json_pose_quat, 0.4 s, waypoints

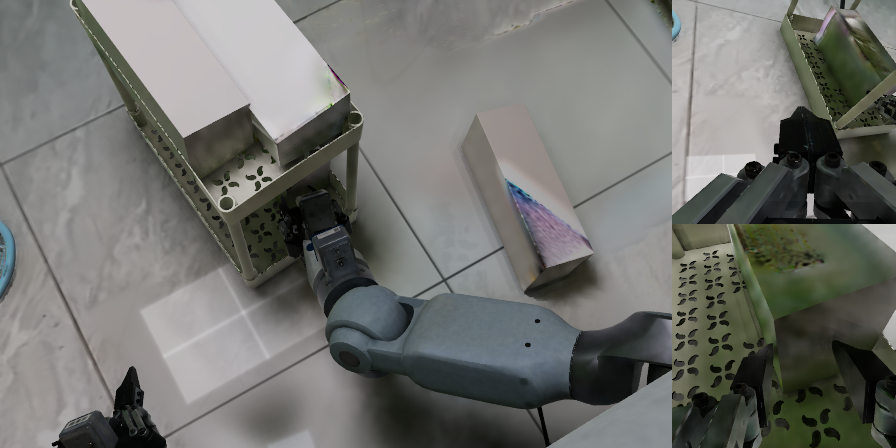R 532 -117 68, 83 -12 -54, -15 -99 0, 40. L 378 179 218, 81 -36 -47, -19 -91 37, 0. Camera 118 57 1185, 29 -17 -94, -50 -87 0
{"right": {"position": [0.532, -0.117, 0.068], "rotation": [0.034, 0.876, -0.064, 0.478], "gripper": 0.040}, "left": {"position": [0.378, 0.179, 0.218], "rotation": [0.215, 0.856, 0.007, 0.469], "gripper": 0.000}}

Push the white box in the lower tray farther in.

{"right": {"position": [0.531, -0.117, 0.069]}}
